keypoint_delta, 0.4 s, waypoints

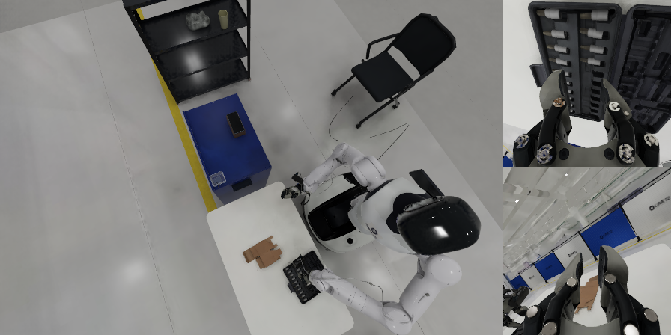R 201 1334 239, -79 -46 -41, -61 52 60, 19. L 314 1457 -222, -23 97 -5, 83 22 51, 37. Camera 1531, 0 95 30, 100 0 0

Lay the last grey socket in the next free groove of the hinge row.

R500500500497502503503497497 L498443500495499498502501503
